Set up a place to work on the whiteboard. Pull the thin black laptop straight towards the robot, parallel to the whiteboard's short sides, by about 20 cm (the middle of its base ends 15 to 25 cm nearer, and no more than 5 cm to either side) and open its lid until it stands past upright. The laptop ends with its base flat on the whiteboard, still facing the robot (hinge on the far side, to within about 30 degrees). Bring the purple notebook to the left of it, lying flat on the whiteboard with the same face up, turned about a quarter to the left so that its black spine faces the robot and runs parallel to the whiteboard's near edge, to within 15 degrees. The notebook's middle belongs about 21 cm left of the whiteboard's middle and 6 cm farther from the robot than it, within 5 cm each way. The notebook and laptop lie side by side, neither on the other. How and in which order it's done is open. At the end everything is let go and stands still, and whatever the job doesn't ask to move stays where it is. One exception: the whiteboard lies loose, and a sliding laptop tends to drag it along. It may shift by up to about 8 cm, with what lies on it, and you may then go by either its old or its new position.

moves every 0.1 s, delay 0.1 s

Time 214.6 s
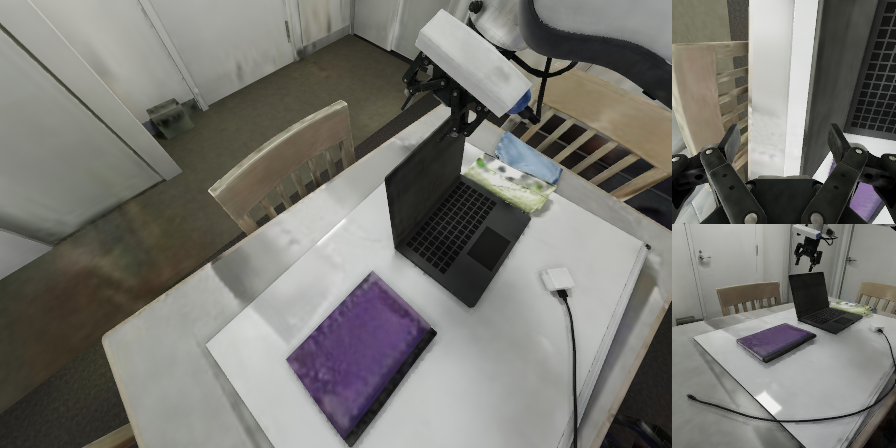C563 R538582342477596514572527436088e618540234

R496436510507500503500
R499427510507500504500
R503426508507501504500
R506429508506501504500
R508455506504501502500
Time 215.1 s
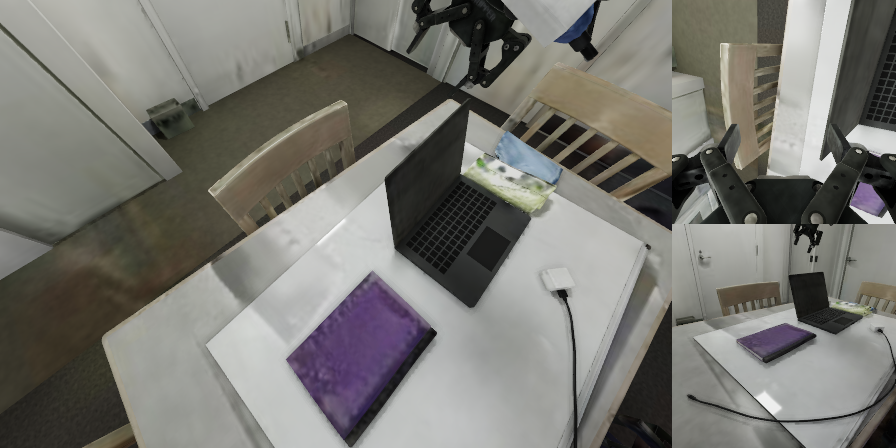C563 R534554344470592526570539440088e617532233

R508480504
R508500503
R508510503497500498500e493499498
R508511503497500498500e493499498
R506509502e493499498
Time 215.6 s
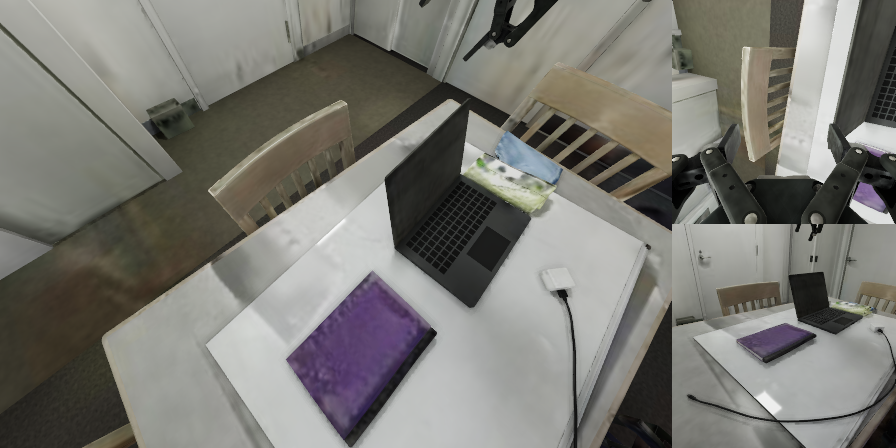C563 R535547345470591528569541440088e617528232

R506506502
R506504502e497498499
R506504502
R507504503
R507505503
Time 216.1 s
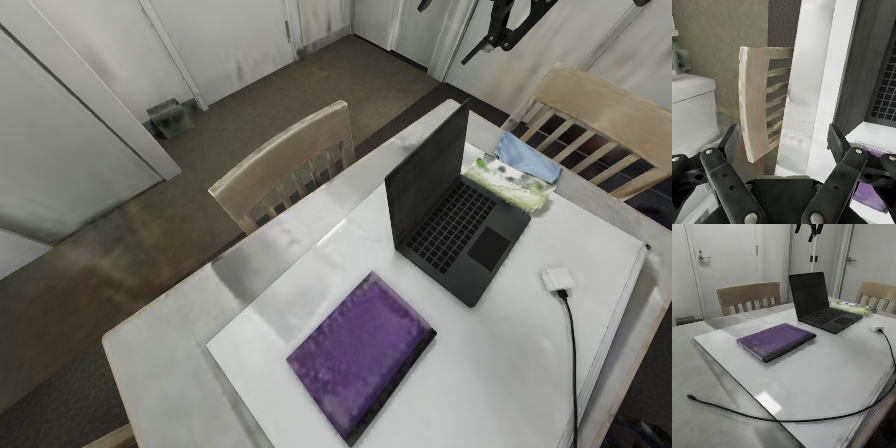C563 R534548345470591528569541440088e616528232

R507505503e499498499
R506504502e499498499
R506504502e499498499
R506504502
R506504502
R507504502
R506504502
R504503501
R503502500
R502501500
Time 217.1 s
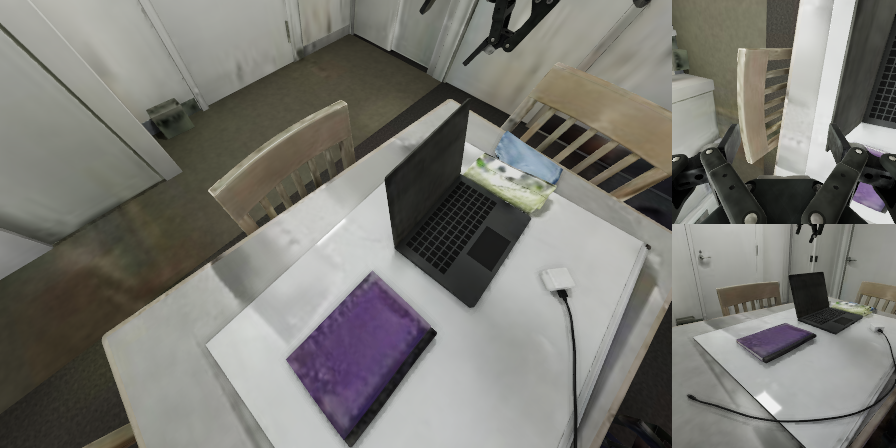C563 R535548346470592527569540440088e615528232

R502501500
R503501500e502500501
R503501500e502500501
R503501500
R503502500
R509500504500501500500e503500501
R525497514501504500500e506497501
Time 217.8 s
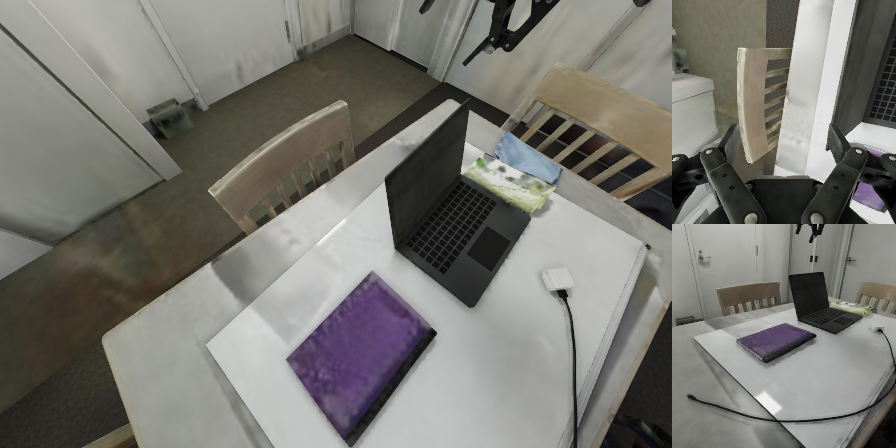C563 R535548346470592527569540440088e616527232

R550493529501508500500e509494502
R580490544502513499500e513489501
R606490552502516499500e516483501
R627494552501518499500e519479500
R642501547500518497500e520475498
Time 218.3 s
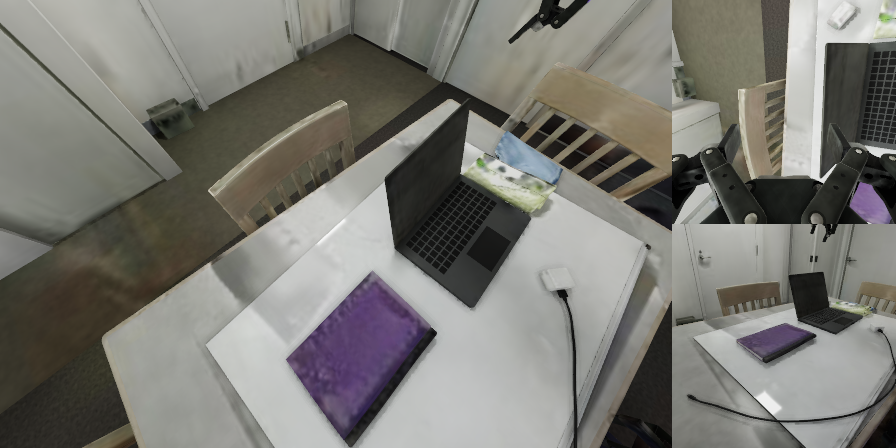C563 R565546361478592534560540430088e620524232

R600503531499513499500e510481497
R606512522498512496500e506478494
R617524515496512493500e505474492
R631538506494512489500e508469490
R596536500494507493500e506472490
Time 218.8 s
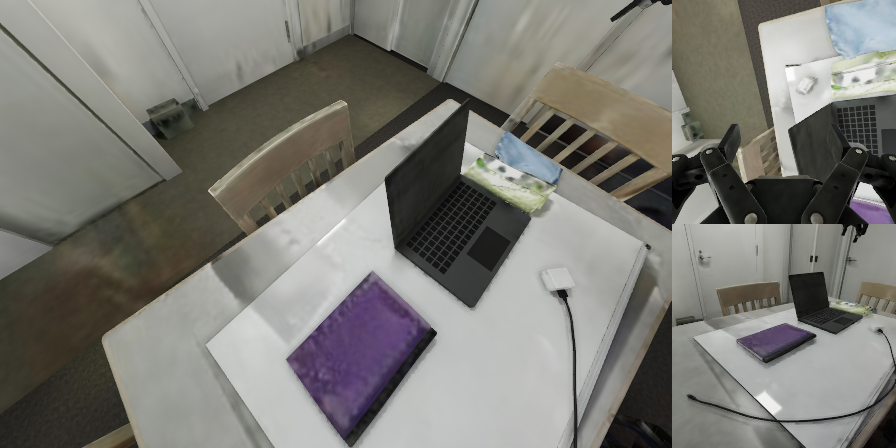C563 R610547371491593536547536419088e628518233

R586541489492504492500e512461486
R575544476490499491500e518450481
R570546466489493489500e522441477
R563548457488488487500e526435472
R548547450488482485500e526431468
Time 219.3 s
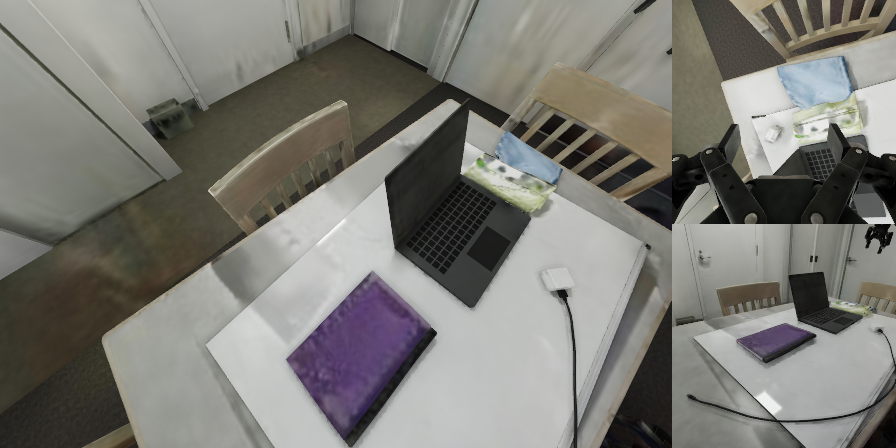C563 R644561369504596528542524412088e632513231

R528542447488477485500e524432465
R507534447490474486500e520435464
R492523451492474489500e514443465
R490513458494479492500e510453469
R496507466496484494500e509464474
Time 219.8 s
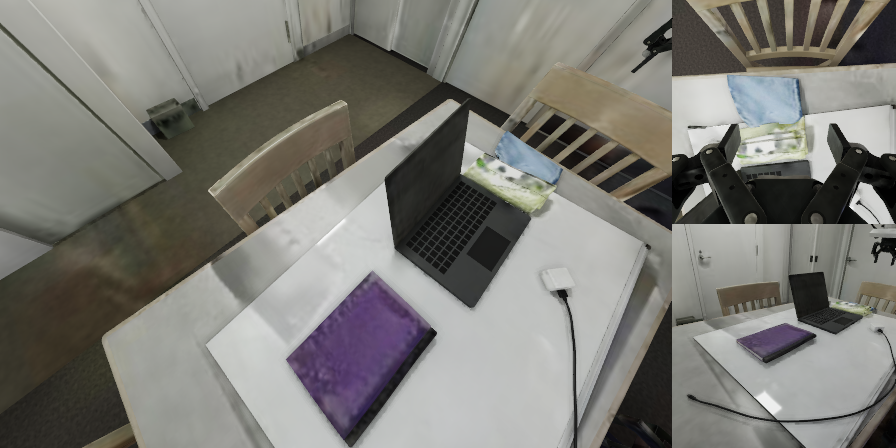C563 R650574355516597518565503424088e638499224

R503503475498490496500e509474480
R508501484500495498500e508482486
R510499490
R510499495
R510498497
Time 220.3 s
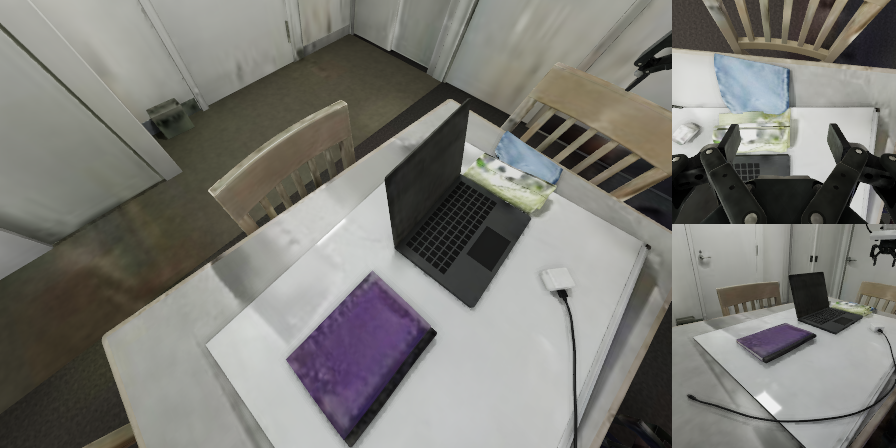C563 R648575349519597518571499430088e639492220

R510498499
R510498499
R510498500
R510498500
R510498500
R510498500
R510498500
R510498500
R511498500
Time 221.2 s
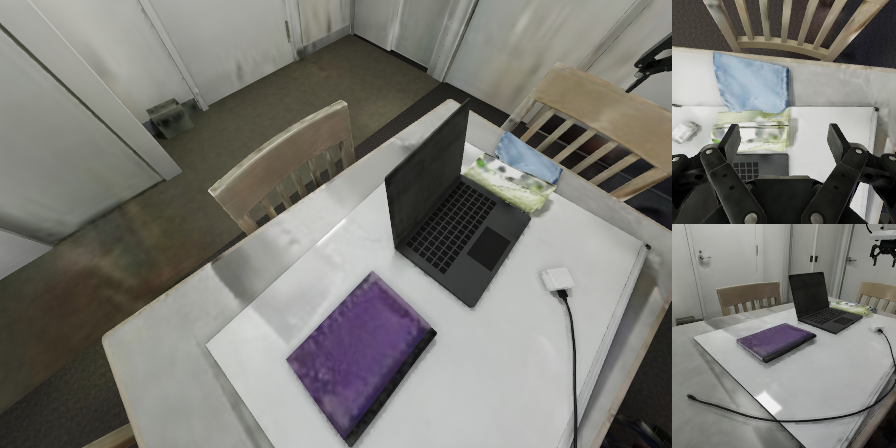C563 R648576349519597518572499430088e639491219

R509498500
R506498500
R503499500
hold
hold
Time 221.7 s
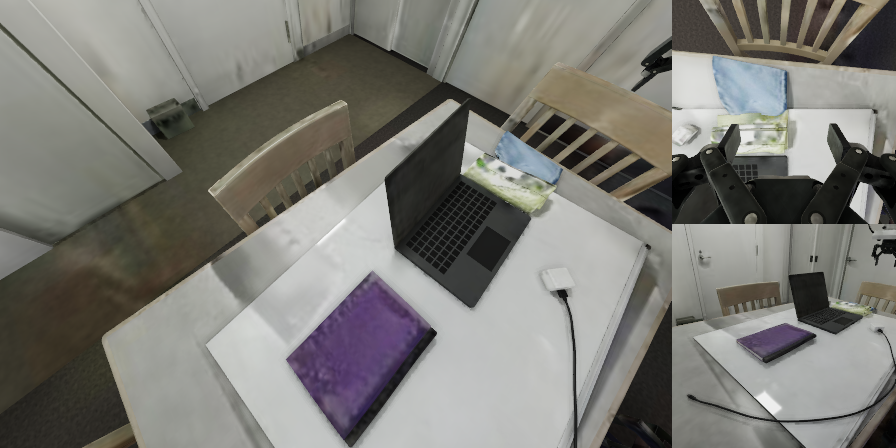C563 R650575349518597518571500430088e640491219

R502500500
R502499500
R502499500
R502499500
R502500500
R502500500
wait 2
R502514503500500500494
R504529505500500500494
R505539507500500500495
R505548510500500500494
R506552513500500500494
